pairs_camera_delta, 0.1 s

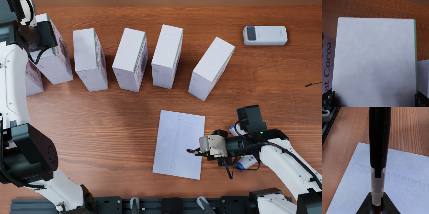R 113 137 824, -82 23 52, -9 -96 28, 10. L -345 -197 785, -13 -24 96, 96 -25 7, 61. Camera 911, -1 -31 -95

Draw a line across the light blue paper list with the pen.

R: position x=-3 y=-9 z=+3 rotation rx=-7.0 ry=+18.6 rz=+6.6 grip=-10 | L: position x=+0 y=+0 z=+0 rotation rx=+0.0 ry=+0.1 rz=+0.1 grip=-41
